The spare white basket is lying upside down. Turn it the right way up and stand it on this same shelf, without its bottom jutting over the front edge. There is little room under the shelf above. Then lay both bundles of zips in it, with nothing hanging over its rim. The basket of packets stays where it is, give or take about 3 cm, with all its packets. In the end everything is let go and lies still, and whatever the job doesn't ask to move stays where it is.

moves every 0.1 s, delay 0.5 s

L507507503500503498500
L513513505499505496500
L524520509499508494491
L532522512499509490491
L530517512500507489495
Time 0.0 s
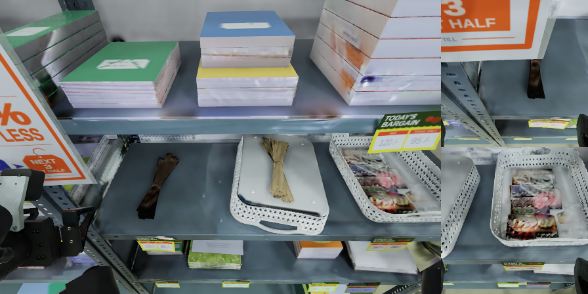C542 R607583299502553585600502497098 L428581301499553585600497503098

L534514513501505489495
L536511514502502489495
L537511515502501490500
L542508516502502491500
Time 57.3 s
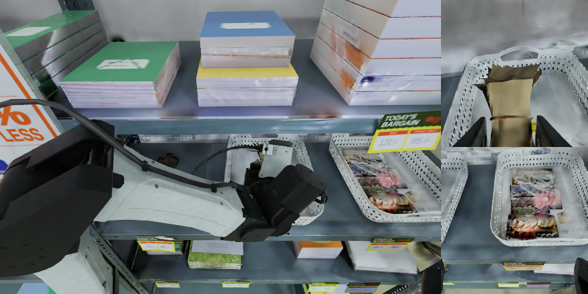C542 R607583299502553585600502497098 L525595342511527596599503488037

L516522517495498496490
L512526522493498497490
L513525522493498496490
L511530521491499497490
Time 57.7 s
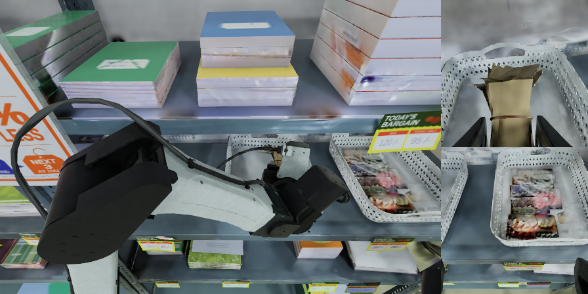C542 R607583299502553585600502497098 L536599345510529595599504489037

L510534518490499497490
L510530515491499496490
L509532510490499497490
L508530505490499497490
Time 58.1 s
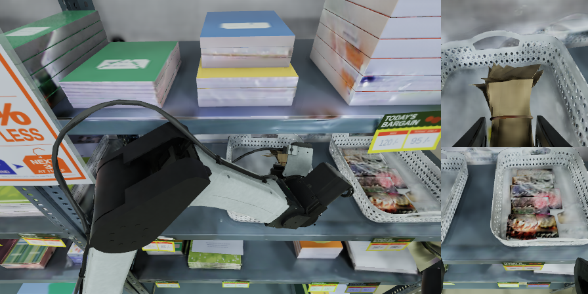C542 R607583299502553585600502497098 L540606349508533594599504490037

L508527503490499497490
L506524502492499497490
L504521501493498497490
L504518500495498497490
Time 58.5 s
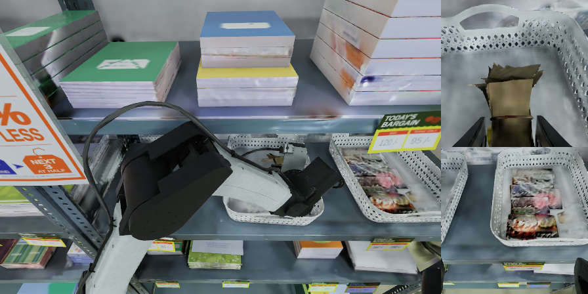C542 R607583299502553585600502497098 L541616356507543590600504491037

L506515500496498497490
L506513501497498497490
L505512502497498497490
L504511502497498497490
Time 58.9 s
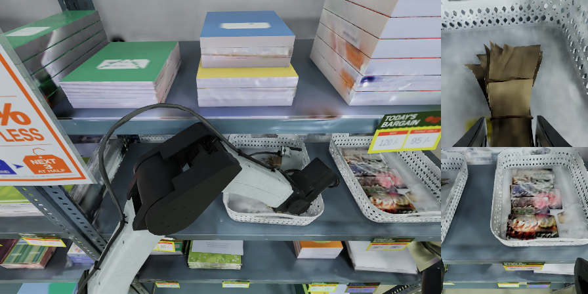C542 R607583299502553585600502497098 L542624357507552585599503490037

L504511502497498498490
L505508502498498498490
L505506502499497498490
L504504502500497497524
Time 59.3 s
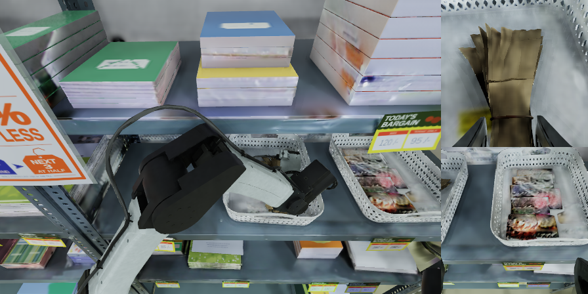C542 R607583299502553585600502497098 L542629357507558581599503490037

L504503502501497497524
L504504502501498498517
L504504502501498498500
L503503502
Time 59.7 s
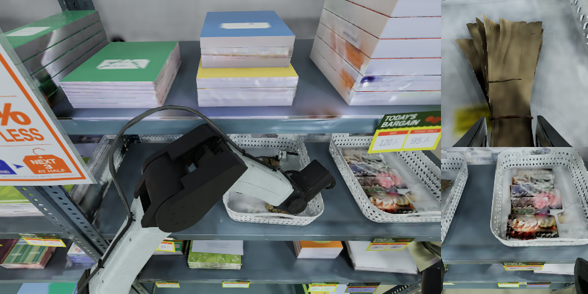C542 R607583299502553585600502497098 L542631357507560579599502490037

L502501501
L502498501
L502497501
L502498501
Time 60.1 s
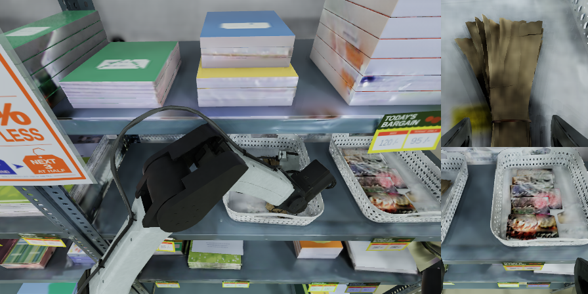C542 R607583299502553585600502497098 L542631357507561579600502490060

L500499500
hold
hold
hold
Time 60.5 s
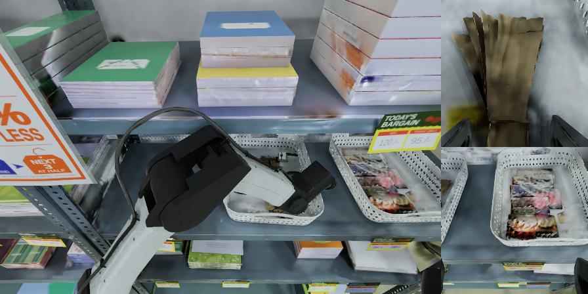C542 R607583299502553585600502497098 L542632357506561579600500491060

hold
hold
hold
hold
hold
